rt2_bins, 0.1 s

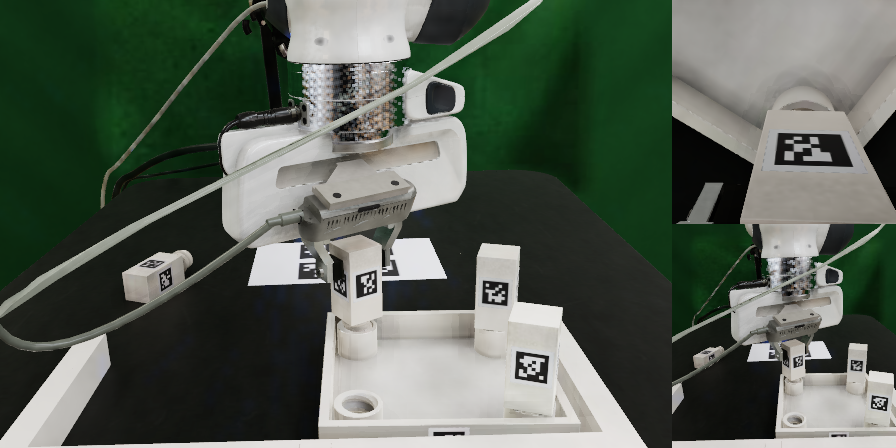R 491 0 87, 0 0 -100, 50 -86 0, 30. Camera 991 -19 283, -95 1 -31, 2 100 -3

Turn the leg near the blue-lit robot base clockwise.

0 126 128 129 128 128 128 172
